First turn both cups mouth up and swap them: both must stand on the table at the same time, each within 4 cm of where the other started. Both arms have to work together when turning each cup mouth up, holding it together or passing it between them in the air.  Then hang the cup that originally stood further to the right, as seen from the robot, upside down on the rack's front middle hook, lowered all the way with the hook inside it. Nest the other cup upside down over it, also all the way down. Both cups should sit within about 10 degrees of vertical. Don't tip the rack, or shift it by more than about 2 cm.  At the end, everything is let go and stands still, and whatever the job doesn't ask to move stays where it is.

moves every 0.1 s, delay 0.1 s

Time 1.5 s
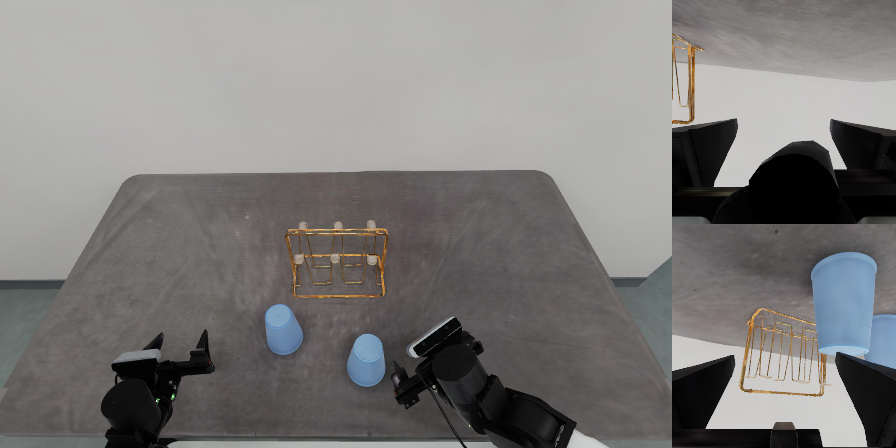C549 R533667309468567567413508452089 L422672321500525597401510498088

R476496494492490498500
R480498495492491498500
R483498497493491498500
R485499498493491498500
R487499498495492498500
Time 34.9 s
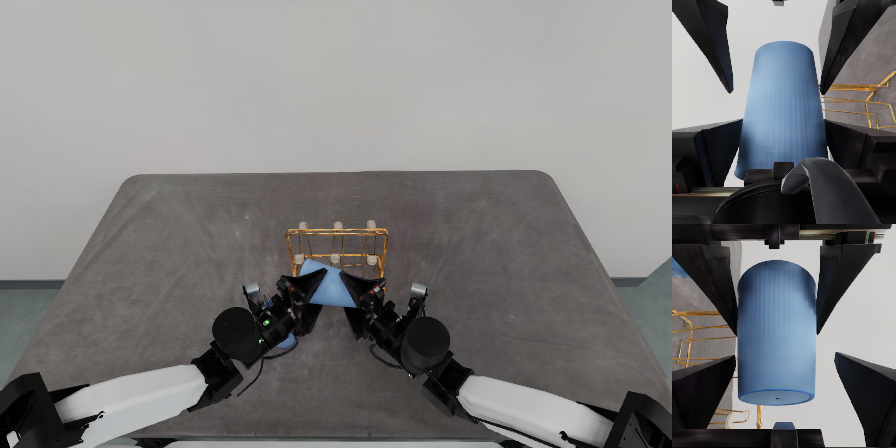C549 R501645332435499576503400502087 L495646334571502571500600497075

R506502493
R512502487
R520502479
R524503474
R519504479
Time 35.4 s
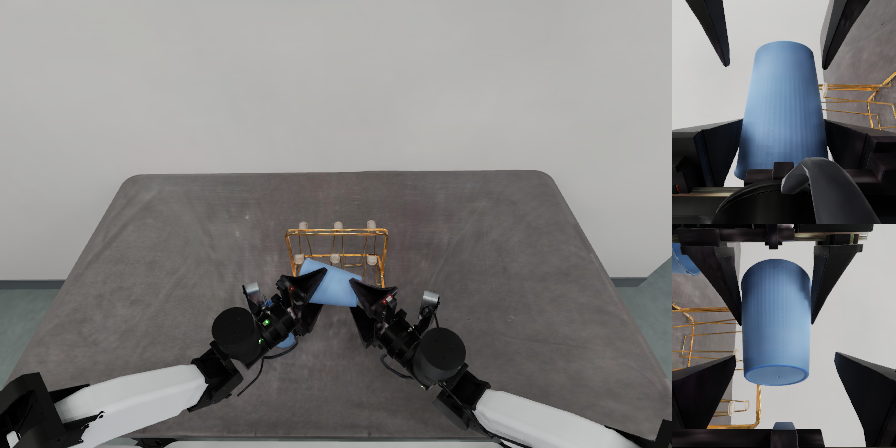C549 R508643325435498576504400501087 L495646334571501571501600498075

R521498486498503498500 L502503498503501504490
R526490489498505498500 L505505496505503507490
R525490491498505499500 L505506495505503507490
R524489495498505498500 L506506494506504509490
R526483497498506499500 L507507493507505511490
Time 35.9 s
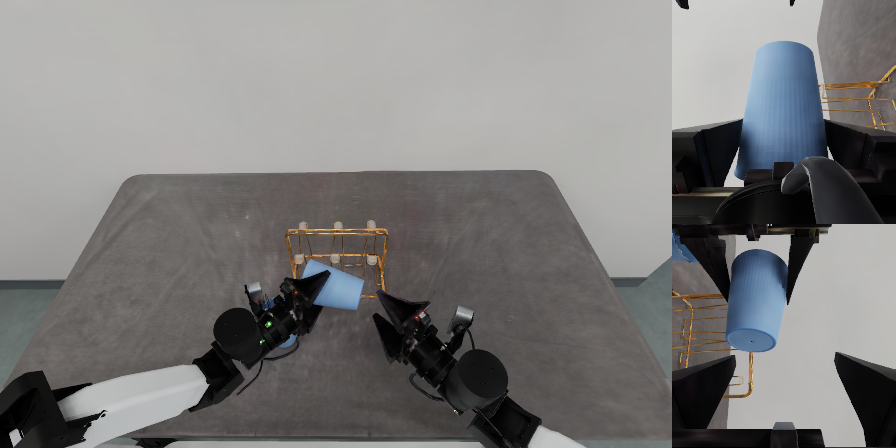C549 R518638319439499579503400501087 L496647333572502569493600505075

R525482498498506499500 L507508493507505512490
R514492499498503499500 L508507492508506513490
R505502500 L510506491510506515490
R501503500 L512505489512507517490
L512506488512507517490
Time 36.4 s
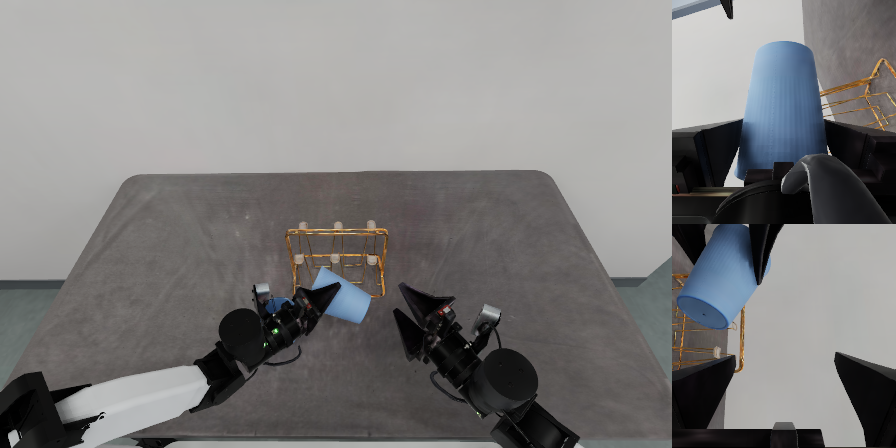C549 R525633318443499582503400501087 L500650329577508563473594520075

L512507488511508517490
L512507489511508517490
L512507489512507517490
L512508488512507518490
L511509489512507518490
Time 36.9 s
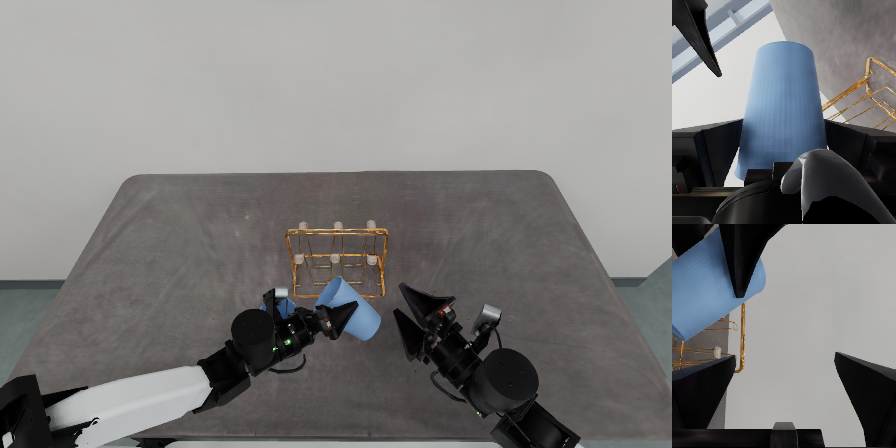C549 R525633318443499582503400502087 L506653323581518555454579541075

L510509490512506517490
L510510491511506517490
L510511491511506517490
L509513491512506517490
L509515491512507518490
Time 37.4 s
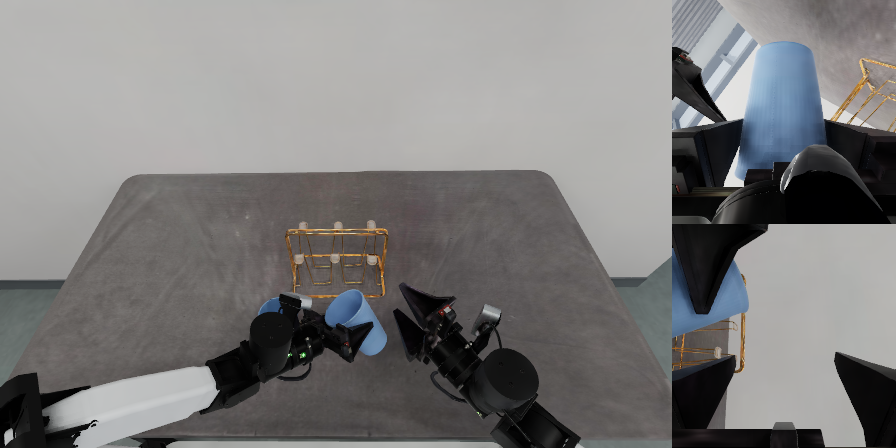C549 R525633318443499582503400502087 L511657318581529551443556560075

L508516493512506518490
L507517494512506517490
L506519494511506517490
L506520495511506517490
L505523496512507517490
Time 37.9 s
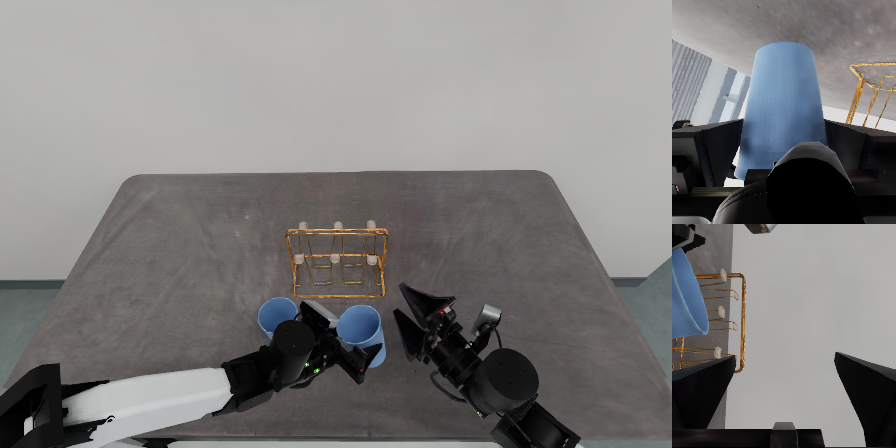C549 R525633318443499582503400502087 L514665315577541548439527574075

L504525497512507517490
L502525498510505514490
L501523499508504510490
L501519500506503507490
L500511500503501504490
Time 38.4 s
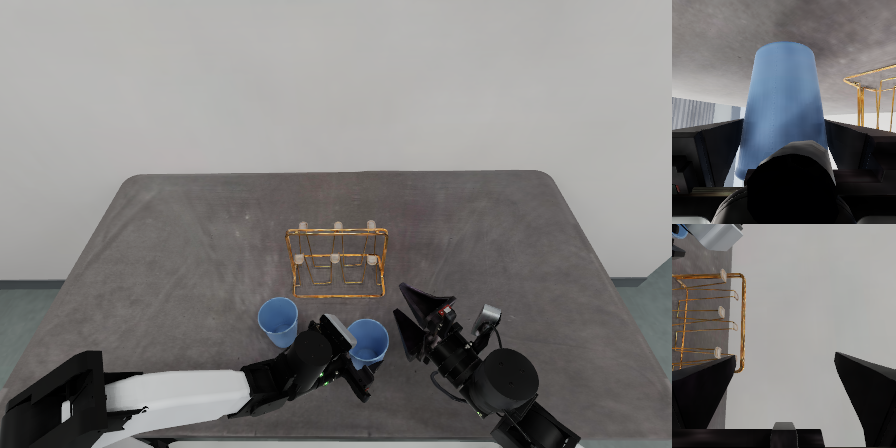C549 R525633318443499582503400502087 L515676314572549548443504582075

L500509500
L499510501
L499512500
L500508500
L500507500
